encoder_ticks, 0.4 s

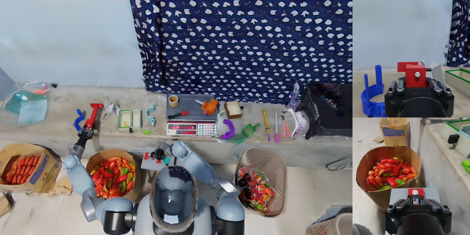R joints -30 80 -21 81 -4 -37 -45, 439 189 -42, 11 69 -72, 99 -16 0, 13. L joints 44 -58 -61 -50 -17 -8 50, 607 600 83, 99 -13 -8, -13 -99 -1, 46. Camera -88 -12 1334, 52 2 -85, 4 -100 0
1711,2953,1814,2974,2005,1624,1537,13,2552,1391,1359,1480,1852,1955,2616,46

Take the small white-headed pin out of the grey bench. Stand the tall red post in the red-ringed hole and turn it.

1706,2868,1838,3023,2029,1650,1486,0,2619,1434,1349,1320,1899,1988,2589,1
